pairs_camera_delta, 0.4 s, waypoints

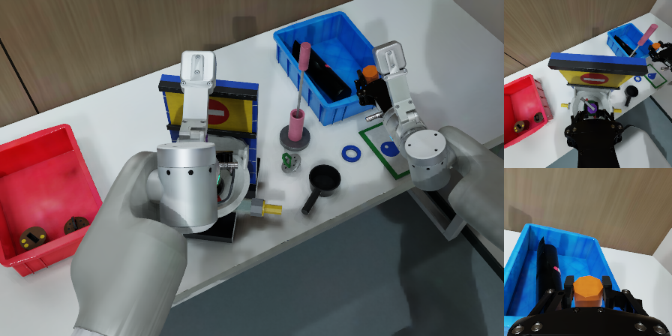R 227 -179 978, -18 -67 72, 92 -38 -12, 29. L -72 -18 778, -3 -14 99, 100 -3 3, 16. Camera 830, 0 -56 -83

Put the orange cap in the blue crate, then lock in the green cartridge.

R: position x=+0 y=-39 z=+64 rotation rx=-27.7 ry=-1.9 rz=+14.2 grip=-14 | L: position x=+0 y=+1 z=+0 rotation rx=+0.1 ry=+0.4 rz=+0.0 grip=-16
